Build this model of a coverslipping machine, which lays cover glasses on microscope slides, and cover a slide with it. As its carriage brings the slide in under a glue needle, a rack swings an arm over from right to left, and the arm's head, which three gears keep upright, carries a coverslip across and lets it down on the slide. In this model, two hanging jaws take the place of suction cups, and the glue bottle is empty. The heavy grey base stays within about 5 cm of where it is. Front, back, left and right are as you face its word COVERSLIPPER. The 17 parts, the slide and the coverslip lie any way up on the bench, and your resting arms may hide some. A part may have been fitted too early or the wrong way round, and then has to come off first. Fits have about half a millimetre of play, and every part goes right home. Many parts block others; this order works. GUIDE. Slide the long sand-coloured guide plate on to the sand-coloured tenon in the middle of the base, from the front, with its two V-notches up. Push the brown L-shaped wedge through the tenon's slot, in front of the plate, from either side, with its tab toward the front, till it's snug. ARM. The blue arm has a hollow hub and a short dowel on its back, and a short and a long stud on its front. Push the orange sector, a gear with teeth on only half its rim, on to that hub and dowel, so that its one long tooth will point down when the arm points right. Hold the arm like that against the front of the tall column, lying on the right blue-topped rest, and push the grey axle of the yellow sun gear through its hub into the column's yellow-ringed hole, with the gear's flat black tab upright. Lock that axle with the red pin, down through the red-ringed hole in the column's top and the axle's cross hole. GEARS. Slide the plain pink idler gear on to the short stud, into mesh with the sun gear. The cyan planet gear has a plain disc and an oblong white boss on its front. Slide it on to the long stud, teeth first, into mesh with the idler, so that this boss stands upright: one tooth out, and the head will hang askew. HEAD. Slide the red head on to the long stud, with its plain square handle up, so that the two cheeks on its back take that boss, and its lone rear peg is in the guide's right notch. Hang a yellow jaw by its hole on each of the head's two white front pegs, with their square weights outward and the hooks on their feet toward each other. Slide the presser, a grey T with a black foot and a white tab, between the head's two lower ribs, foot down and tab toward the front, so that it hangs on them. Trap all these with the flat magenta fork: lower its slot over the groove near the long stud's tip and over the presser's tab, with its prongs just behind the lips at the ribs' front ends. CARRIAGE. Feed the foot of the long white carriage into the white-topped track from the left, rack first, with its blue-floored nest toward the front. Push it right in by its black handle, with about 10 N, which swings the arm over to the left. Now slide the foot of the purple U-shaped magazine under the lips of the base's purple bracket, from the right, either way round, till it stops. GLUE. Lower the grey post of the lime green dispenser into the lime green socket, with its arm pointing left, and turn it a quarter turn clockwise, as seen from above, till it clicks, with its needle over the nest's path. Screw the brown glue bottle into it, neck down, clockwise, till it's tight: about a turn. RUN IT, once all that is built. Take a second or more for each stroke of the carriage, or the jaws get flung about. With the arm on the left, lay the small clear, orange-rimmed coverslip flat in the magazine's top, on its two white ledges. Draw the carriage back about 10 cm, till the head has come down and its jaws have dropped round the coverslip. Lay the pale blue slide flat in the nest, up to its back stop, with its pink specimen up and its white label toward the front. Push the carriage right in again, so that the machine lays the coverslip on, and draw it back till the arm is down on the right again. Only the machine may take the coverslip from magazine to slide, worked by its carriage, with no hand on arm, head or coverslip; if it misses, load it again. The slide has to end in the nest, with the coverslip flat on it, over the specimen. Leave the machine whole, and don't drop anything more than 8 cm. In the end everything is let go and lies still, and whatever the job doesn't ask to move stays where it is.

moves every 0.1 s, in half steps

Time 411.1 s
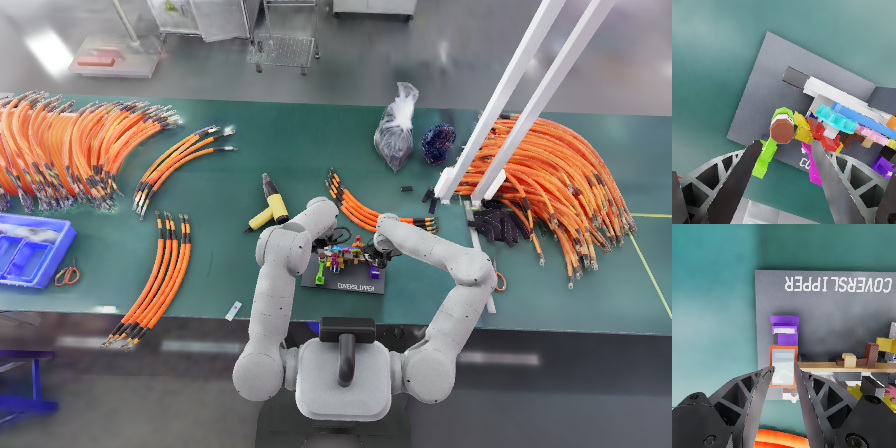C561 R547822385500600501401499510023e595719333 L492811391499600496594502533049e472692338

R496502498
hold
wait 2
R498524500e494514506
R498568500e489540513
R500580498e487548513
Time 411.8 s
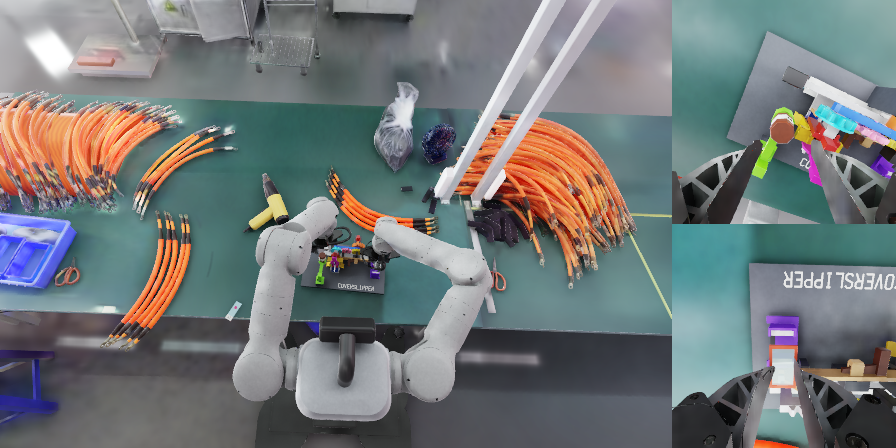C561 R546830385500600501400499509023e594723335 L492811391499600496594502533049e472692338

R502546494e492526507
R500510500
hold
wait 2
R500502502
R500506502
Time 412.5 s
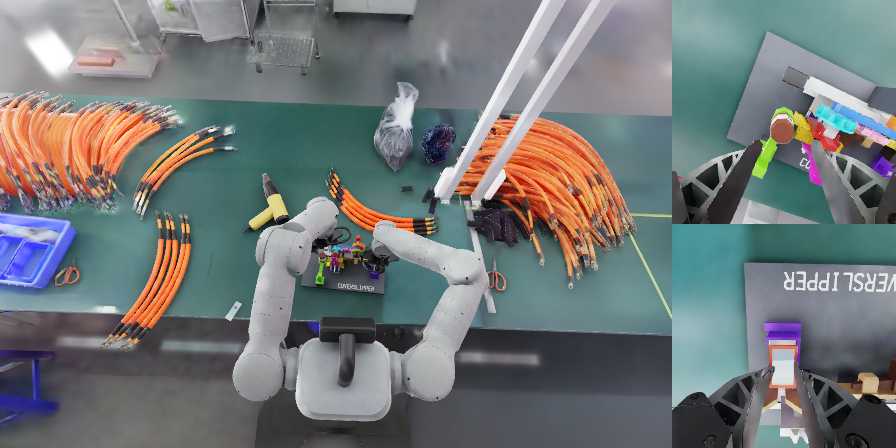C561 R546834384499600501400499510023e593726335 L492811391499600496594502533049e472692338

R500508500
R502510500
R502510498502500498490
R500510498
R498508496
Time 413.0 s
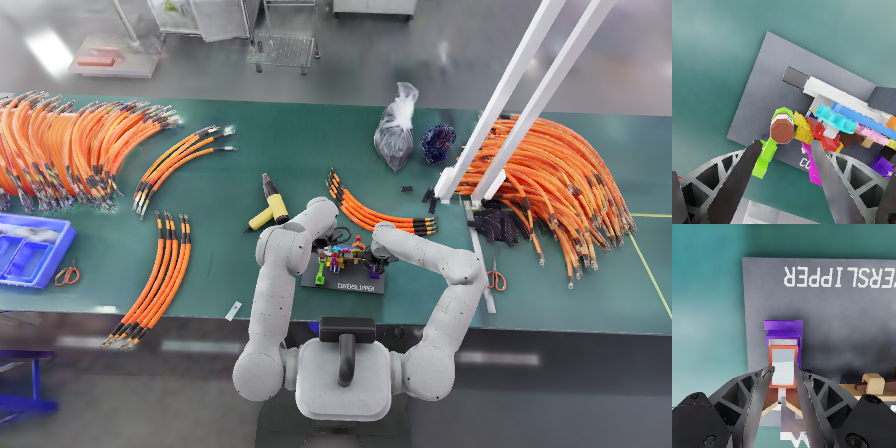C561 R546836385500600502401500510023e592726336 L492811391499600496594502533049e472692338

R500506496
R502504498
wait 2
R500506498
R500508498
R500506500
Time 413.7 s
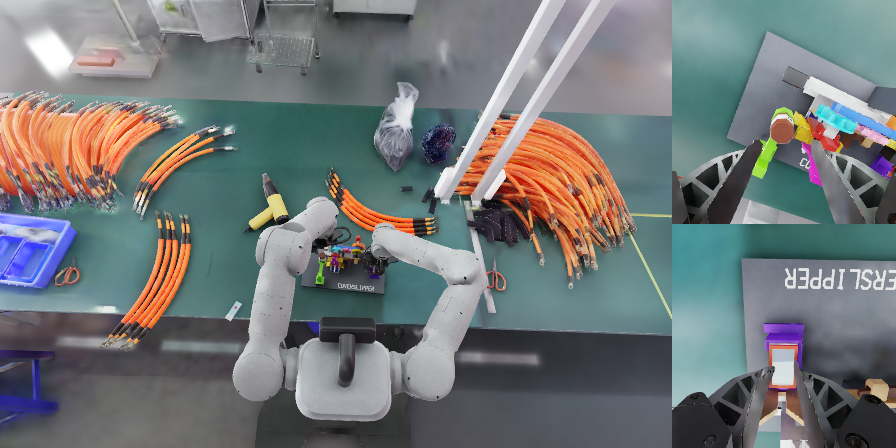C561 R546837384500600502400500510023e592727336 L492811391499600496594502533049e472692338

R500504500
R500506500
R500506500
R500506498
hold
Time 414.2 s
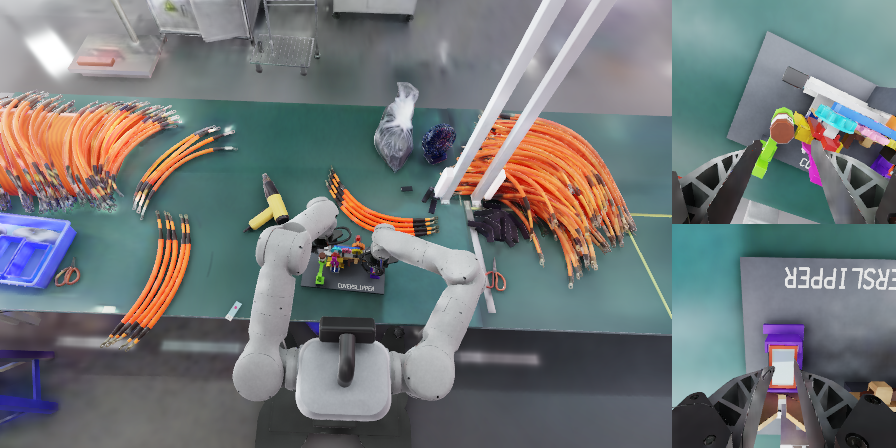C561 R546838384500600502400500510023e592728336 L492811391499600496594502533049e472692338

hold
hold
hold
R500500500
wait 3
R500500500500500500523
R500500500500500500523
R500500500500500500518
hold
hold
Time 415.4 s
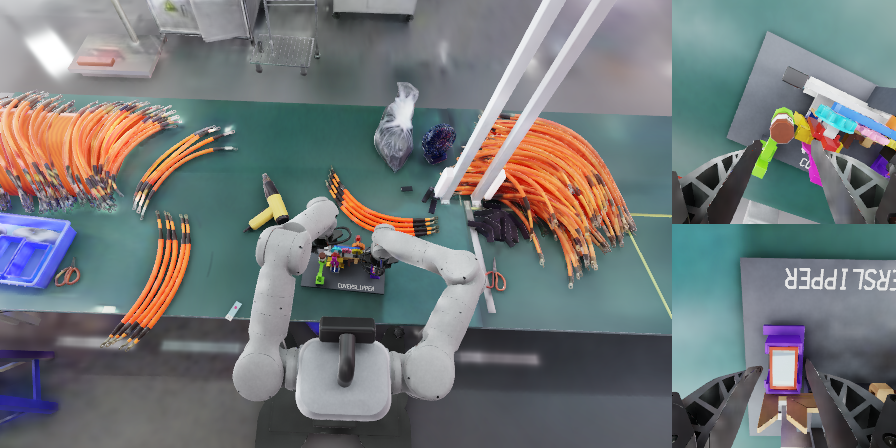C561 R546838384500600502400500510045e592727336 L492811391499600496594502533049e472692338

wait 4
R500482500
R500468500
R500458502
R502458500
R502460500500500500505
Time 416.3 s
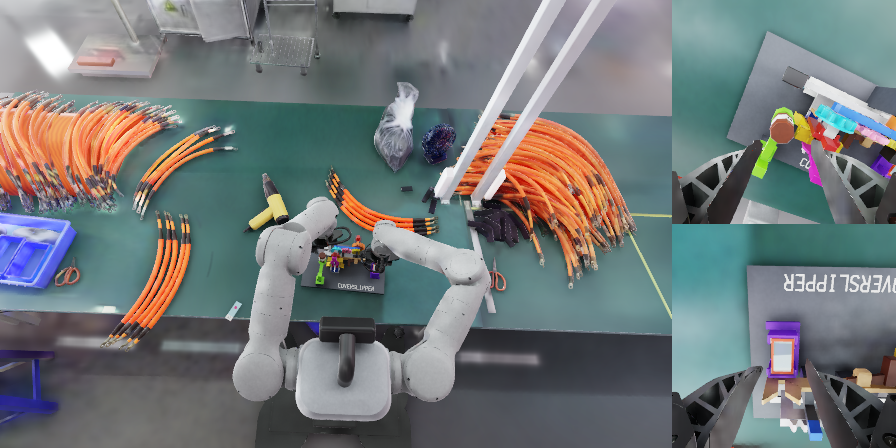C561 R546830384501600502401500510046e594723335 L492811391499600496594502533049e472692338

R502464500500500500505
R500466500500500500508
R502466500500500500505
R502464500500500500507
R502464500500500500505
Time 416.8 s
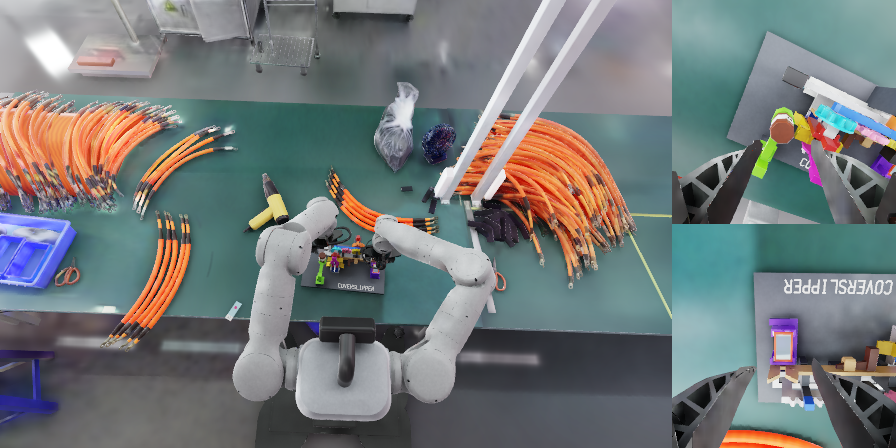C561 R546822384501600501401501510057e595719333 L492811391499600496594502533049e472692338

R500478502
R500492502
hold
hold
R508496499e502492498
R522484500494506502500e500474496
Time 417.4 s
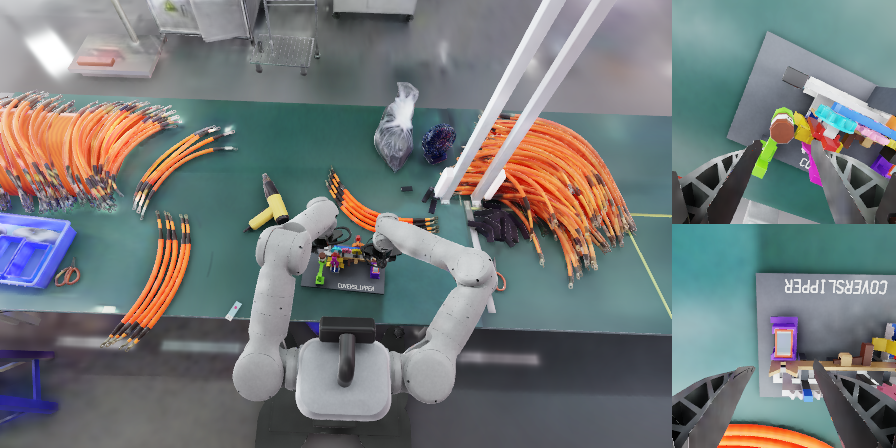C561 R547820384500600500401500511058e595716332 L492811391499600496594502533049e472692338

R539468507490516505500e493450490
R558444524494526506500e489428485
R569422537499532508500e488414477
R578400551503536510500e486410469
R576386559509538513500e485414463
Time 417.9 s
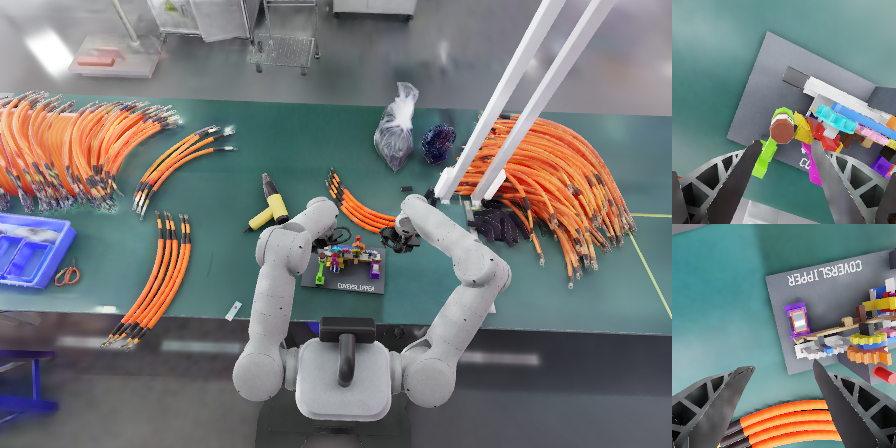C561 R560802390488599497407490537058e593699328 L492811391499600496594502533049e472692338

R570384559515536515500e489424459
R558398550517528513500e491442463
R538430533513518507500e494464476
R519470515504506502500e495486490
R504494504
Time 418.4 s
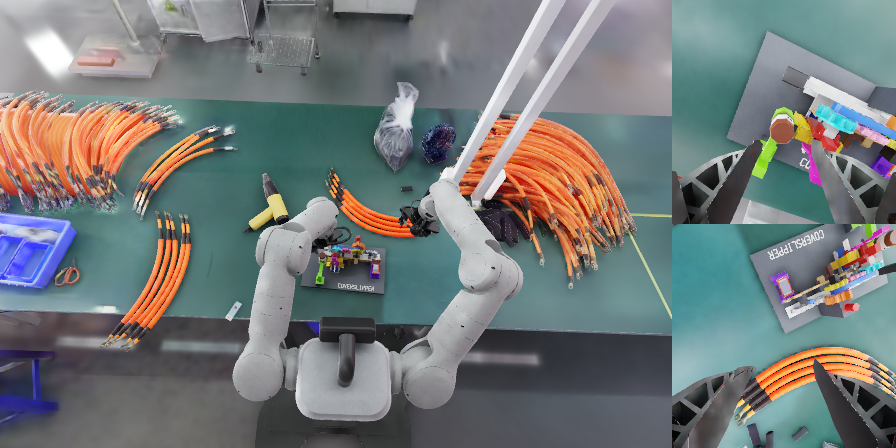C561 R570784399480598509416479550058e591688321 L492811391499600496594502533049e471692338

hold
hold
hold
L504498496500496494500e494496498
L513494491499482480500e476486498
L525484488499462462500e451476493
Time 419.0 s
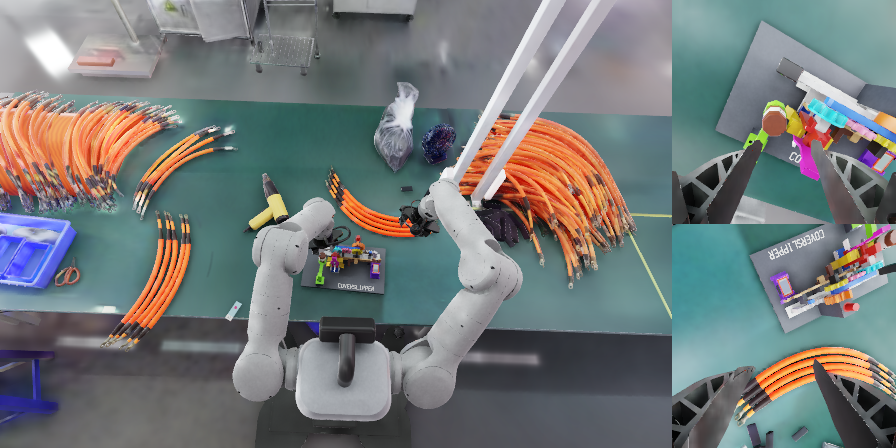C561 R570784399480598508416479550058e591688321 L494811390506600496592496538049e470691338

L532466494500444448500e429466485
L534444504502432438500e412460476
L529424518503422432500e401460467
L512412529503414432500e395464459
L490408535504412436500e394470451
